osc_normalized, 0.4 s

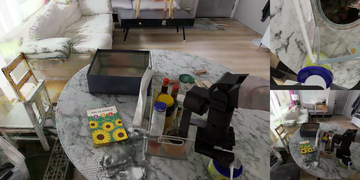R 338 27 93, -13 -6 -99, 50 -87 -1, 61. Camera 286 447 585, 60 -51 -62, -63 -78 3

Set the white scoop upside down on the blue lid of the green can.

[0.000, 0.001, 0.001, 0.002, -0.012, 0.004, -0.44]
